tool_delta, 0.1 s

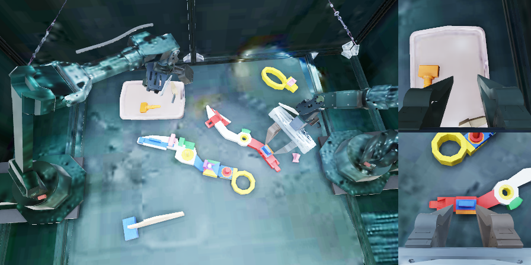R 220 743 250, -41 86 -29, -58 0 81, 35. L -175 723 469, -44 90 2, 6 0 100, 36. Camera 795, -1 93 37, 100 1 0

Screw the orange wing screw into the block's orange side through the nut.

R503503498499501500500 L493473500500499499499
